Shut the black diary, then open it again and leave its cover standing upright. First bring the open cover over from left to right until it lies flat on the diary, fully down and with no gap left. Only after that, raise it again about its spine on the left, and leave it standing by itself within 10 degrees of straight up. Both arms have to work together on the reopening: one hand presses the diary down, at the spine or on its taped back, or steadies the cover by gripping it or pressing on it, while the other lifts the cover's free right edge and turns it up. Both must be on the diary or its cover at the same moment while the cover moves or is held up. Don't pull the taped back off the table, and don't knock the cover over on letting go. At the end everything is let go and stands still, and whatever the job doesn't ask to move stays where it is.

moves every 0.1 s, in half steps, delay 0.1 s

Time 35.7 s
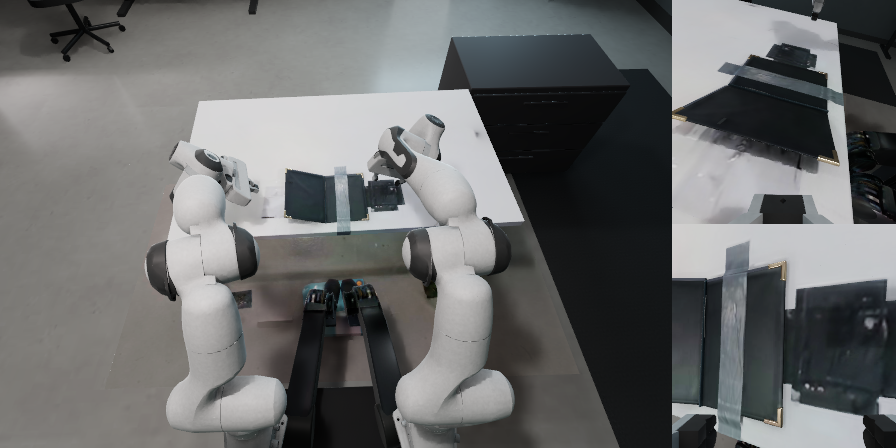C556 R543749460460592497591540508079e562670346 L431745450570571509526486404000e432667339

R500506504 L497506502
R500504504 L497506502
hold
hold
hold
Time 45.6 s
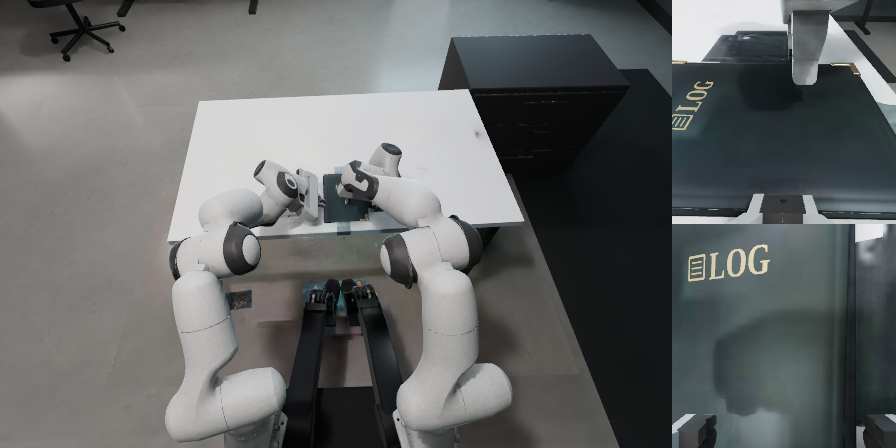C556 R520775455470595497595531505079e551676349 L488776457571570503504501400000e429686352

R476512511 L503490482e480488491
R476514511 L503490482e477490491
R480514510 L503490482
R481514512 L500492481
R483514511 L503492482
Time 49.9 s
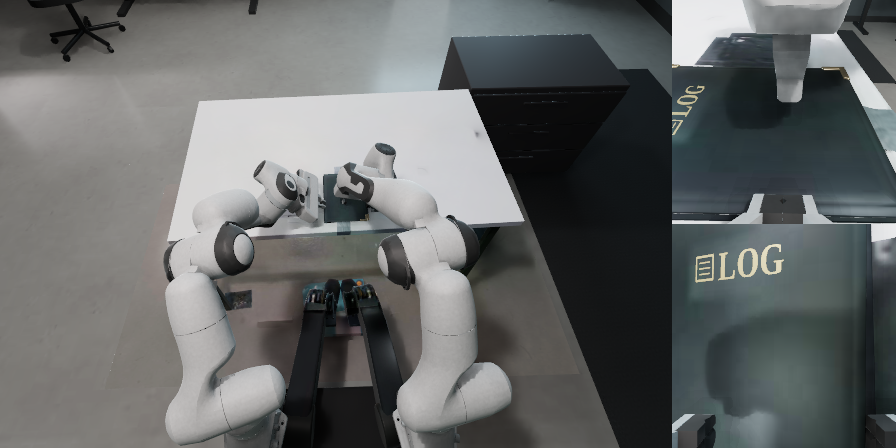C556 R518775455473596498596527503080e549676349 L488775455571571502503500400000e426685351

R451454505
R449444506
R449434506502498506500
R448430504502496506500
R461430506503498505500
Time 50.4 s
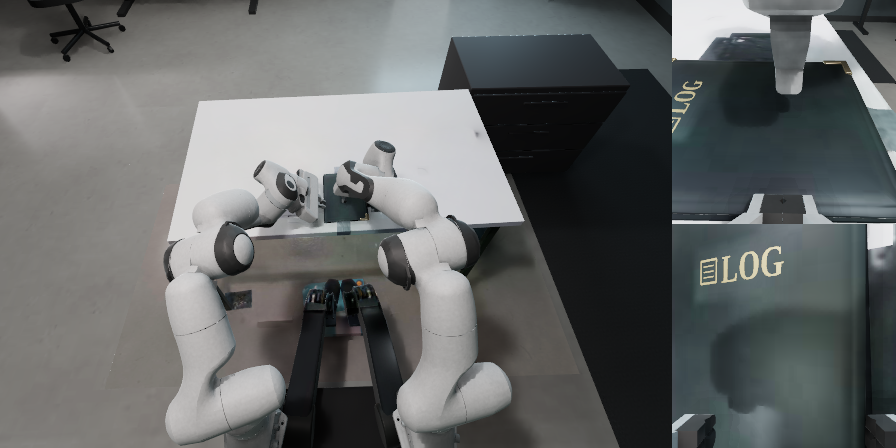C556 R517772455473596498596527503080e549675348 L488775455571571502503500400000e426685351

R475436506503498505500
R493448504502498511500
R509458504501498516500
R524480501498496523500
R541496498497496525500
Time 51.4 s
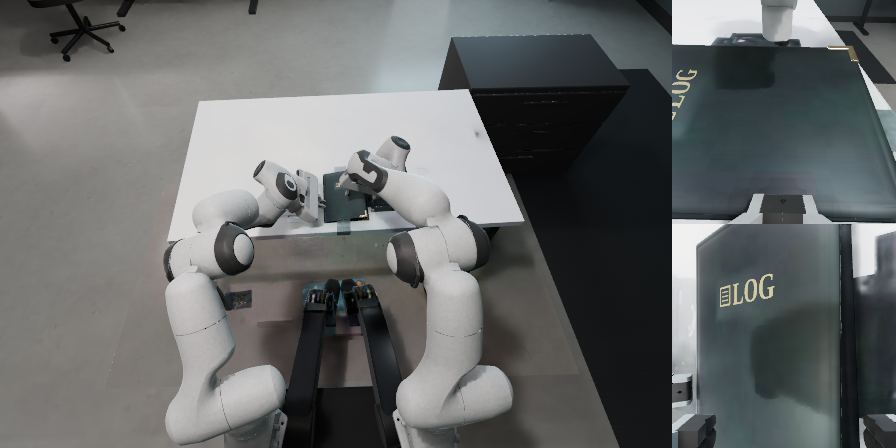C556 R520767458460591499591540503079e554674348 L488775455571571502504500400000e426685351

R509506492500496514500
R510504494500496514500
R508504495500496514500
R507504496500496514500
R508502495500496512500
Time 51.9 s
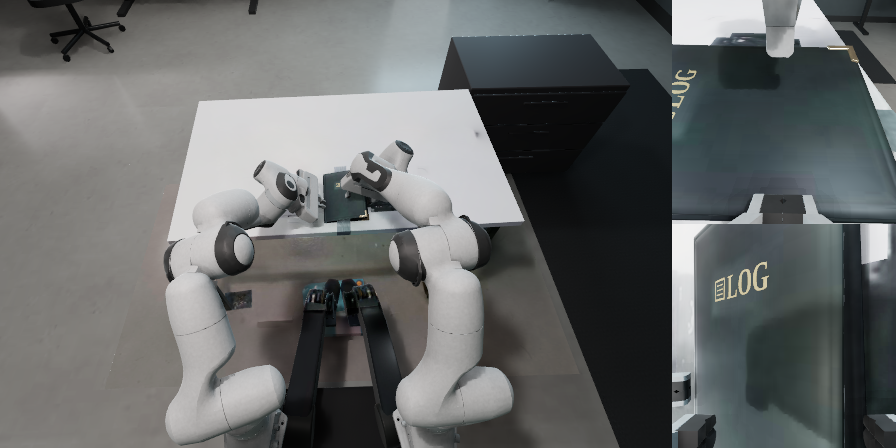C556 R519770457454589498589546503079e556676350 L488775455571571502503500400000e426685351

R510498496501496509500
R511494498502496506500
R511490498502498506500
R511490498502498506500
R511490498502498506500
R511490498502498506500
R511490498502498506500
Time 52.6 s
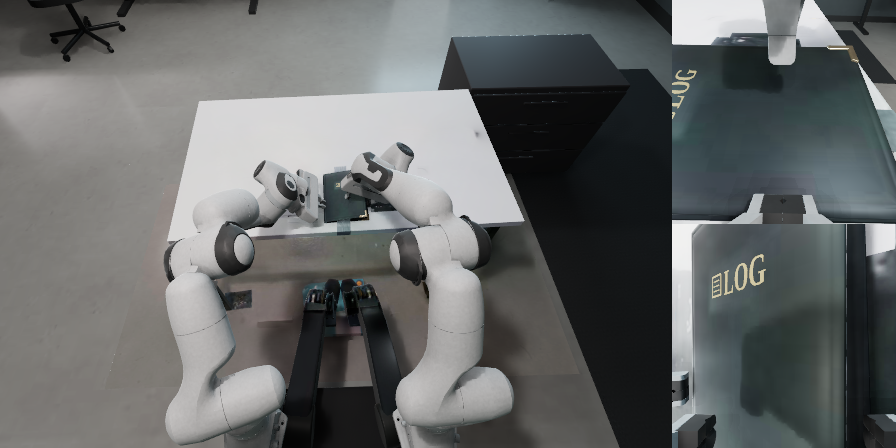C556 R519772457452588497588548503079e556676350 L488775455571571502503500400000e426685351

R512490497502498506500
R510492496
R506494494
R500494493
R499494491
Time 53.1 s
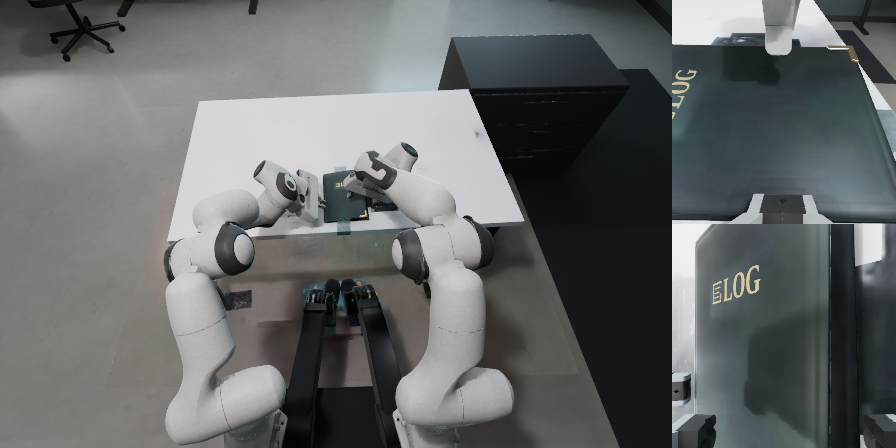C556 R521771458450587498587550503079e558676350 L488775455571571502503500400000e426685351

R499494491
R499496491
R500496493
R500496493
R502496492
R502496492
R502496492
R492498491 L501502502
R482502490 L503504501
R476498492 L506506501
R474494493 L506506501
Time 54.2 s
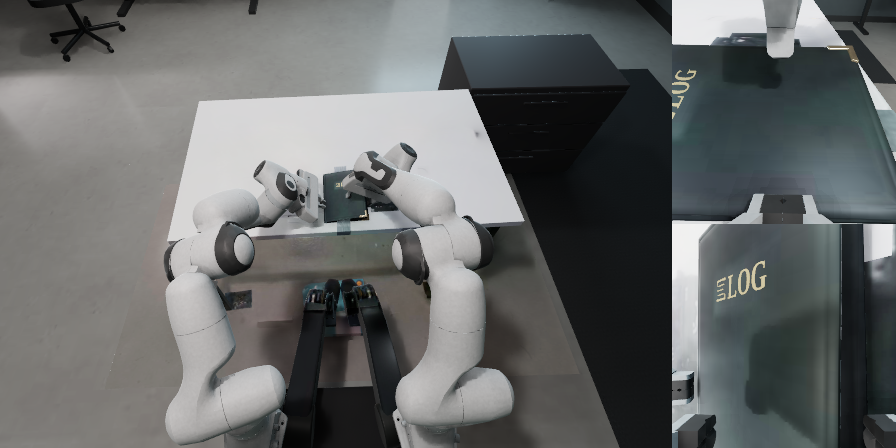C556 R519771457450586498586550504079e557676350 L488775455571571502503500400000e426685351

R475482494 L507508503
R476472496 L507510503e487516506
R477454498 L505508504e484516505
R477438498 L504508502
R472424497 L502508503
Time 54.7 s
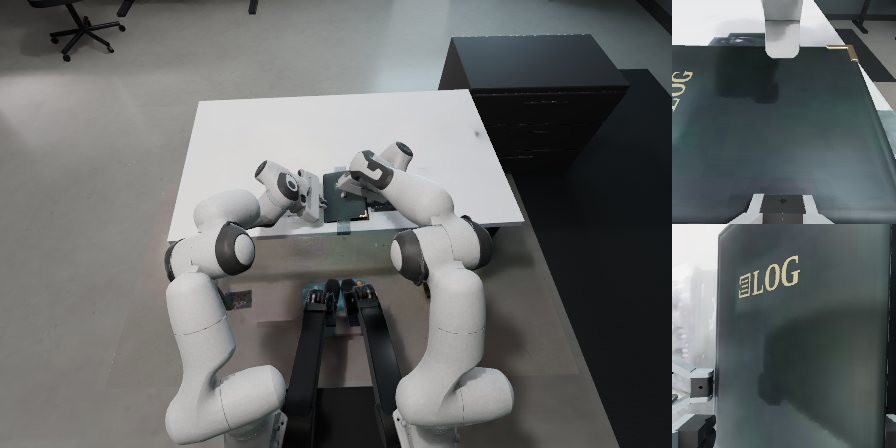C556 R515768457449586498586551506079e556675349 L489775455570571502503501400000e427685351

R464412495 L499510503
R452408495496502493500 L499510503
R442410494496502490500 L499508503
R449428494497502488500 L501508502e473520505
R444438493497502488500 L499508503e470520505
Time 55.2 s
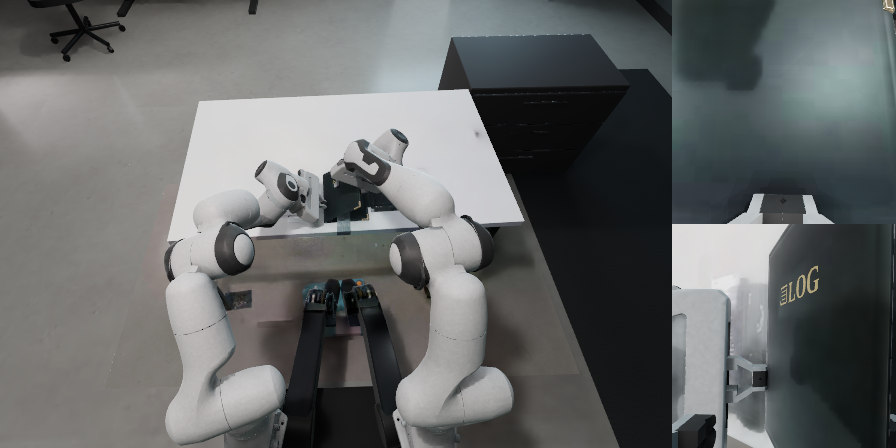C556 R507752456449586498586551506079e554671346 L489775455570571502502501400000e426685351

R439442494496502486500 L497508502
R447454495496502486500 L497508502
R438456496498504485500 L497508502
R434460497498504485500 L498506501
R438466496497504488500 L498506501
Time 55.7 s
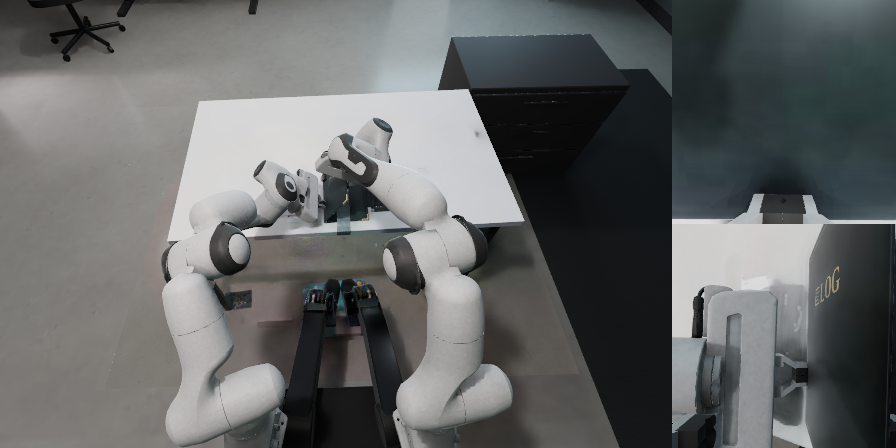C556 R496744455452588498587548506079e551669344 L488775455570571502503501400000e424686351

R442474499497504488500 L501506502
R449482502497504488500 L503506501
R457488503497504488500 L504506500e474520504
R462494507498504489500 L504506500e473520503
R468498509498504489500 L507506500
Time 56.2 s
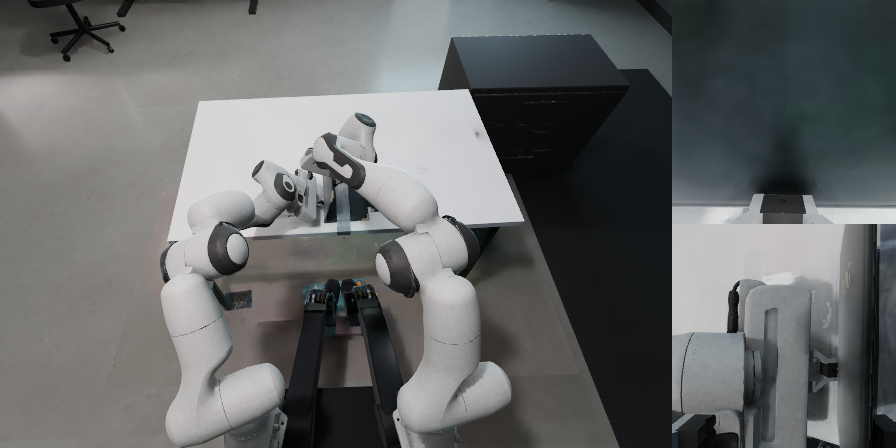C556 R485740454455589498589545506079e546670343 L486775455570572503503501400000e423686351

R473500510498504489500 L507506500
R476500511498504489500 L507506500
R480500510499502491500 L507506500
R480500510499502491500 L508504502
R480500510499504491500 L510504501
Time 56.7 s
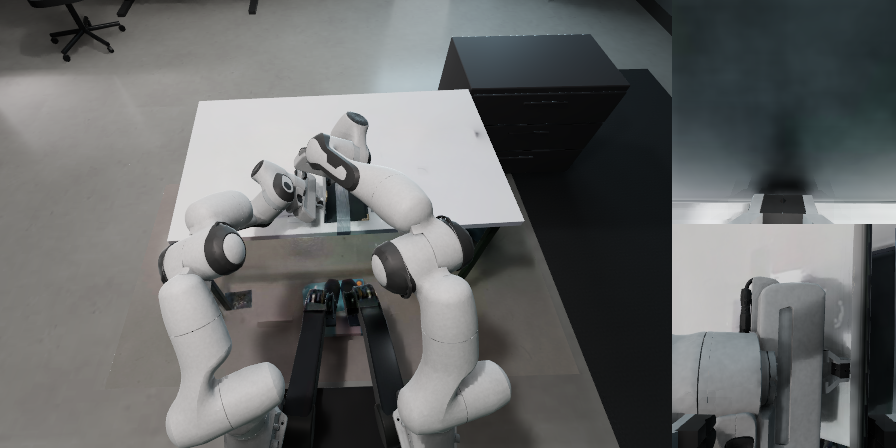C556 R482739453456590497590544506079e545671343 L486775455570571502503501400000e422686351

R482500509499504491500 L510504501
R485500510499504491500 L510504501
R489502509499504491500 L510504501
R492502510499504491500 L510504501
R495500510499504491500 L510504501
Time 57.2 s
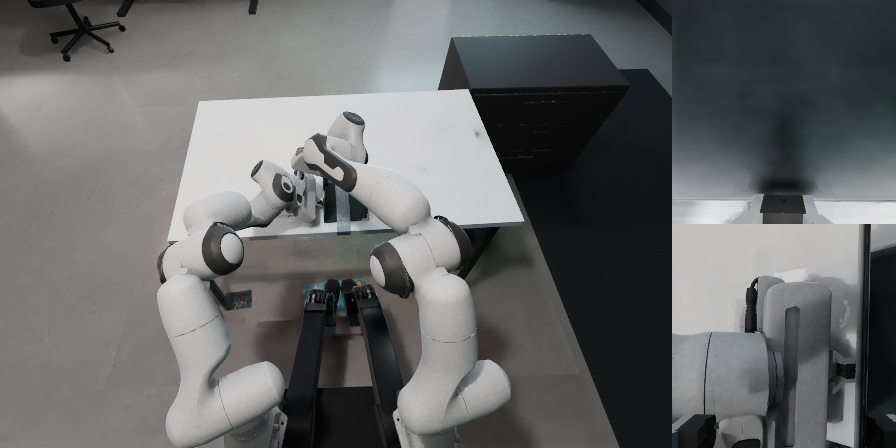C556 R480739453456590497590544506079e544672344 L486775455570571502503500400000e421687351

R495500510500504493500 L510504501
R495502510500504493500 L510504501
R494502509500504493500 L510504501
R494502509500504493500 L510504501
R494502509500504493500 L510504501
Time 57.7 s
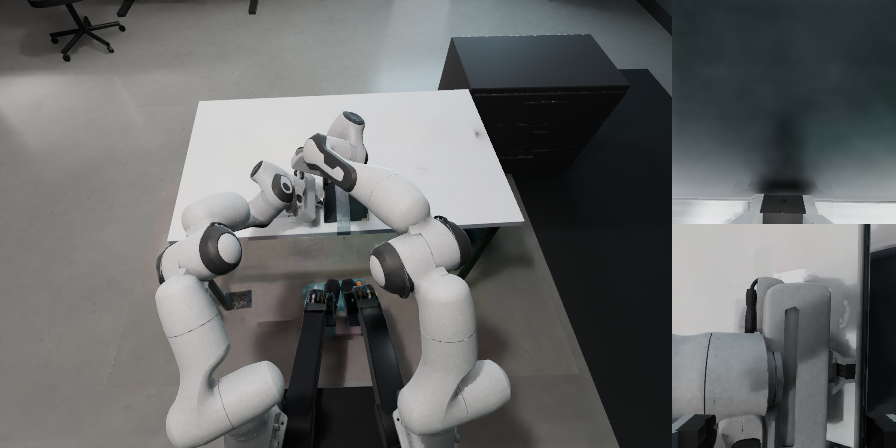C556 R480739453457590497590544506079e544672344 L486775455571571502503500400000e420688351

R494502509500504493500 L510504501
R494502509500504493500 L510504501
R495502508500502493500 L510504501
R497500507 L510504501
R499500506 L510504501
L510504501
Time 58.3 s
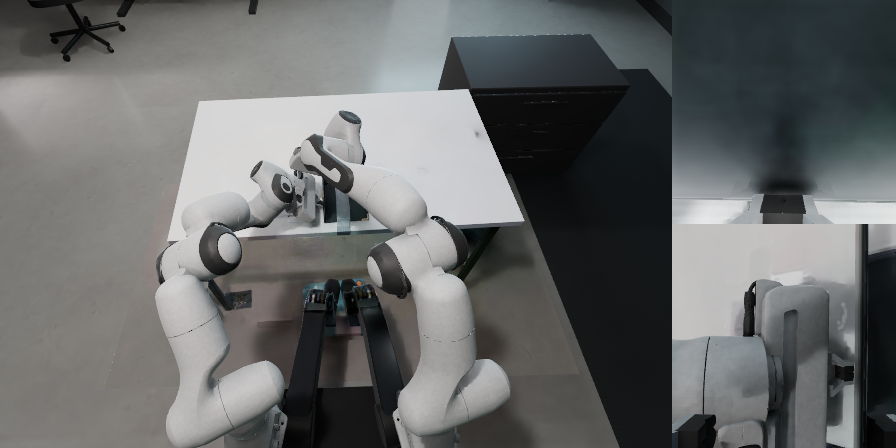C556 R479740454459591498591541505079e543673344 L486775455571571502503500400000e419688351

L510504501
L510504501
L510504501
L510504501
L510504501
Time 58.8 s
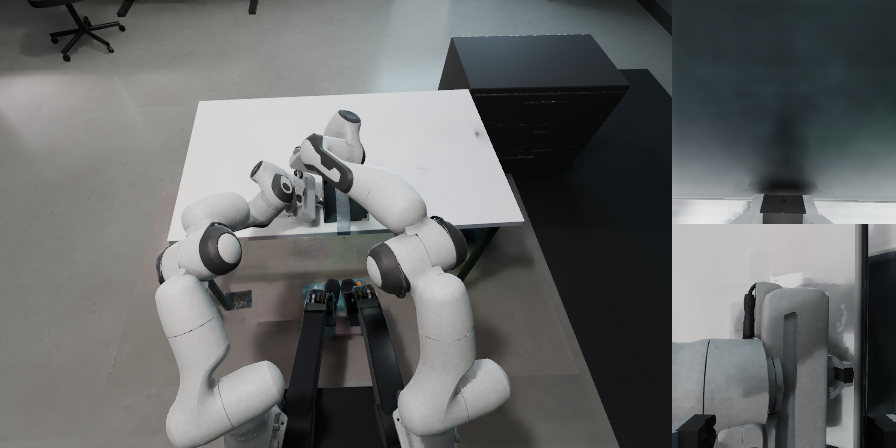C556 R479739455460591498591540505079e542673345 L486775455571571502503500400000e419687351

L510504501
R503500498 L496494500
R506498498 L480484498
R519488500 L464468499
R533476500 L448454497
R555450501 L426436495
R573428499 L409422491
R599414496 L400406485493500504500
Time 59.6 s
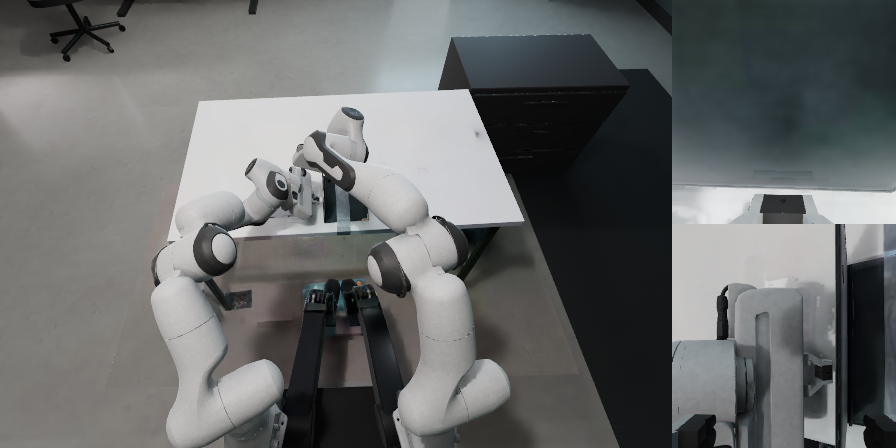C556 R483737456460592498592540504079e544673344 L481770457572569505505501400000e417686349

R619410493 L398398481490498504500
R605432490 L416414480490498504500e479448456
R580456487 L439436479492500503500
R551478484499494503500 L459458481492500503500
R531492482499494503500 L471476480493502504500
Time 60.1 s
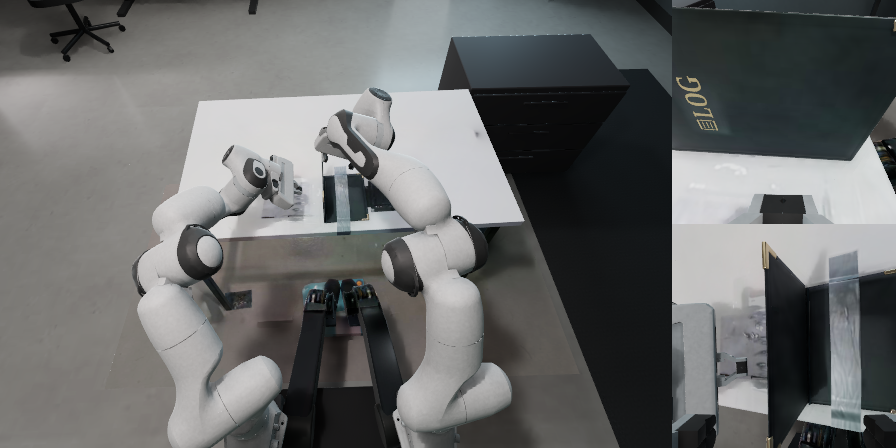C556 R501723458461592499592539502079e550668342 L467756457572569505508499400000e412680343

R524496482500494504500 L477482482493502504500
R523494483502494503500 L477482482495502503500
R524492482502494503500 L474478481495502503500
R526490481500494504500 L471476480495502503500
R528488480500494504500 L471476480493504504500
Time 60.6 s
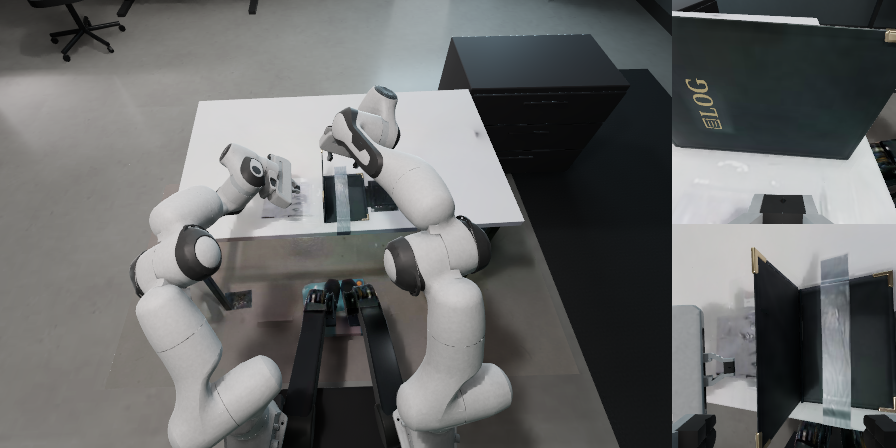C556 R505723458461592499592539502079e551667342 L466755457572569505509498400000e411679343

R523490481500494504500 L474478481495504503500
R518492479500494504500 L478480483495504503500
R512494481500494504500 L480484484495502503500
R509494480500494504500 L480484484495502503500
R507496481500494504500 L480484484495504503500
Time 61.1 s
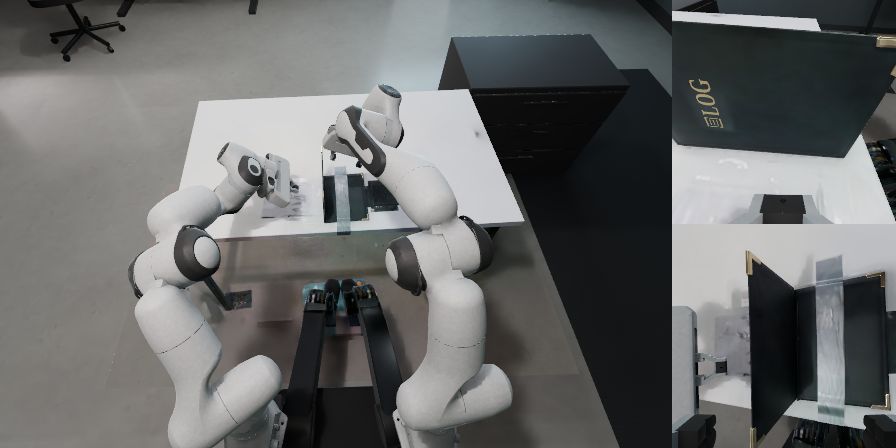C556 R507722458461592498592539502079e552667342 L465754456572569505509497400000e411678342

R507494481502494503500 L480484484495504503500
R507494481502494503500 L480484484495504503500
R507494481502494503500 L481484486
R507496481502496503500 L480484487
R507496481502496503500 L480484487
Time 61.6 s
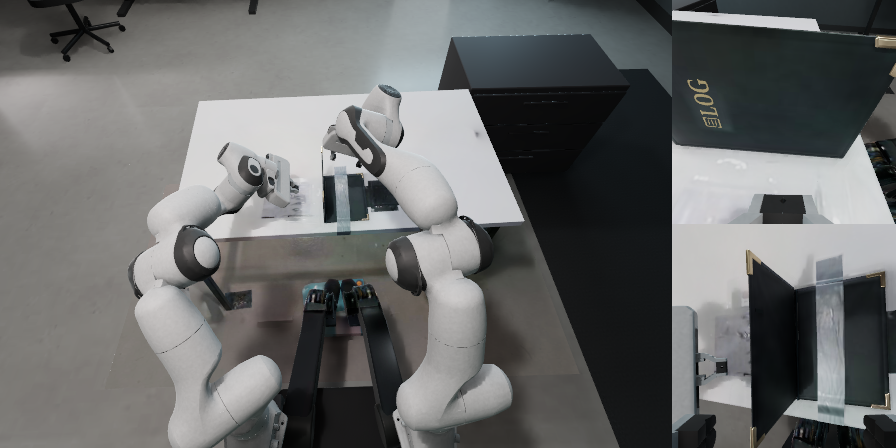C556 R507722458461592498592539502079e552667342 L465754456572569504509497400000e411678342

R508498483 L480484487
R508500486 L480484487
R506502487 L480484487
R505502490 L481486488
R502502492 L486492492
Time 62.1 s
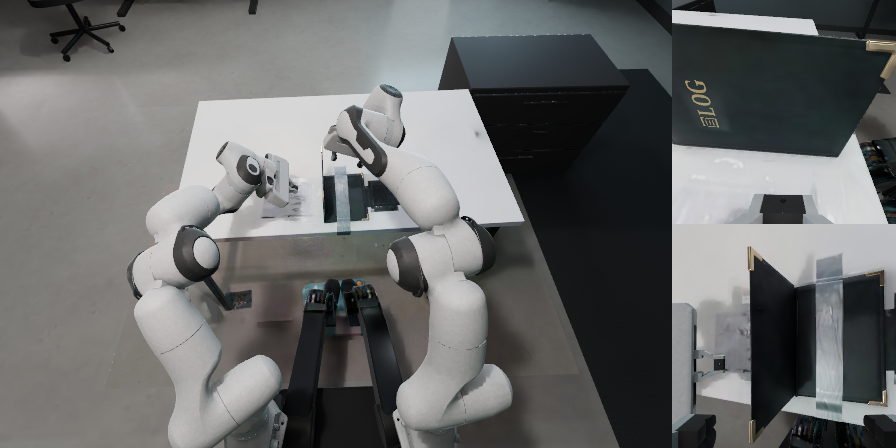C556 R508721457461592498592539504079e553666340 L464752455572570503508496400000e411677342

R501504494 L493496497
R500504496
L499504498
L499506498
L500506500
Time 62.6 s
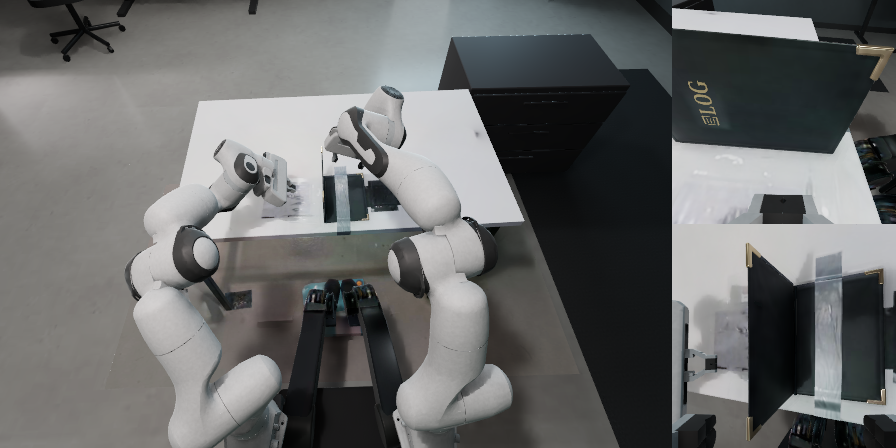C556 R508722456461592498592539504079e553665340 L462751454571570502507496400000e411676341

L500506500
L500506500
L500506500
L500506500
L502504499
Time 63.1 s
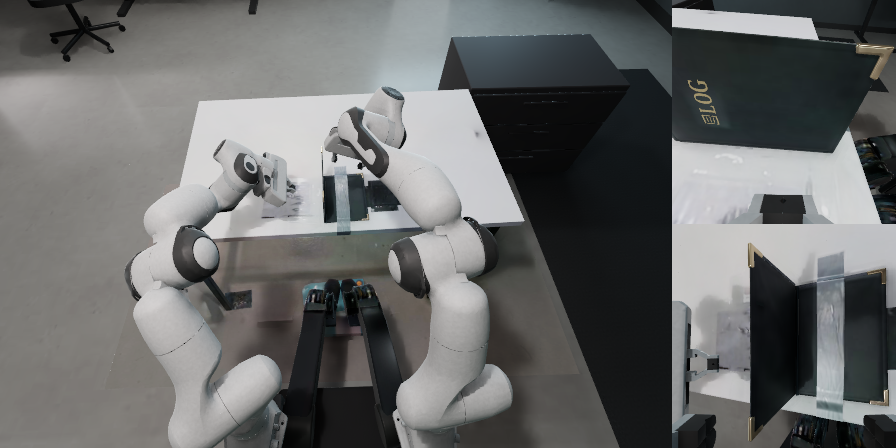C556 R508722456460592498591540504079e553664339 L462751454571570502507495400000e411676341

hold
hold
hold
hold
hold
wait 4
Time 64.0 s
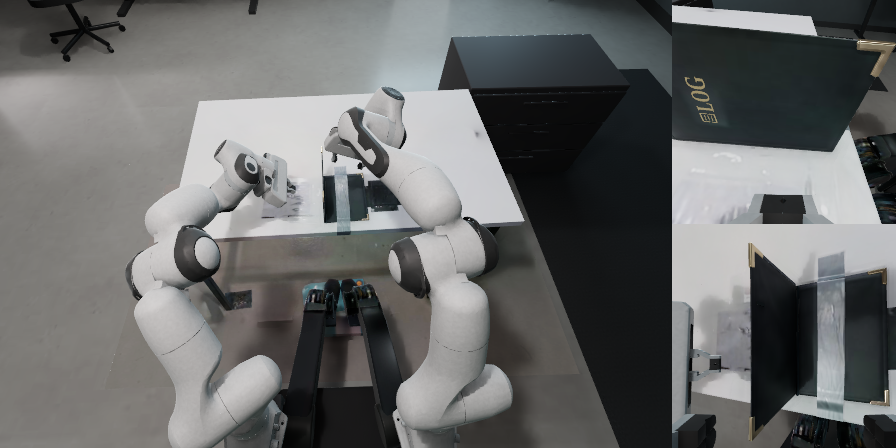C556 R508722456460591498591540504079e553664339 L462752454571571502507495400000e411676341

hold
hold
hold
hold
hold
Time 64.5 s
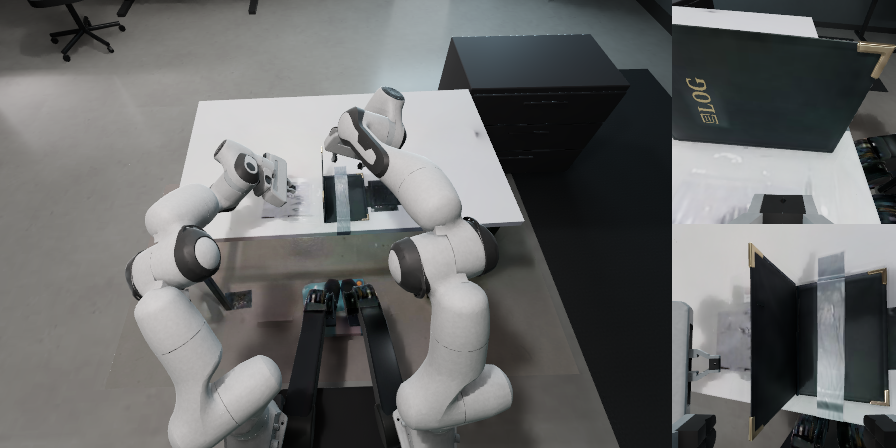C556 R508722456460591498591540504079e553664339 L462752454571571502508495400000e412676341

hold
hold
hold
hold
hold
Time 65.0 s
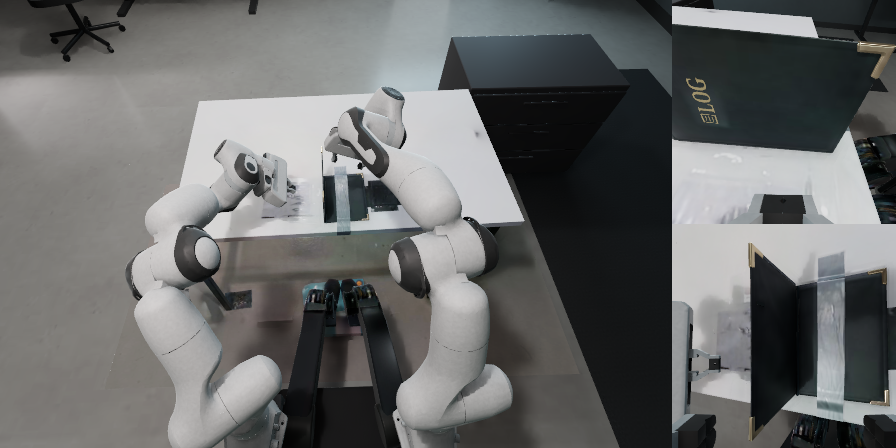C556 R508722456460591498591540504079e553664339 L462752454571571502508495400000e412676341

hold
hold
hold
hold
hold
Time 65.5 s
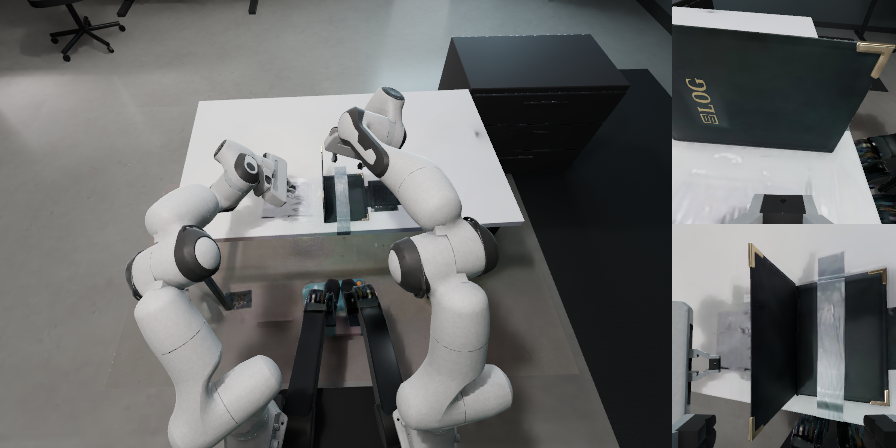C556 R508722456460591498591540504079e553664339 L462752454571571502507495400000e412676341

done
